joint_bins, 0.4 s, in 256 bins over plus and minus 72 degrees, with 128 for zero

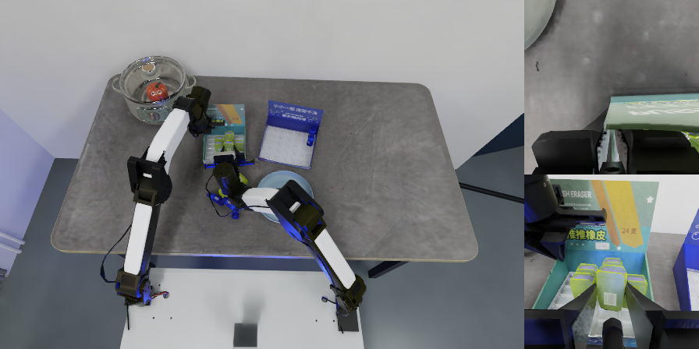R joints 50 136 83 38 42 9, 481 73 72, 97 10 -23, 11 -99 2, 31. L joints -15 146 140 -63 -6 -16, 561 172 59, 34 0 -94, 3 -100 1, 2. Camera -106 -33 981, 47 -1 -88, 2 -100 2

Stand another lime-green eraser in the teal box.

128 129 128 129 128 128 53 128 128 128 128 128 128 1
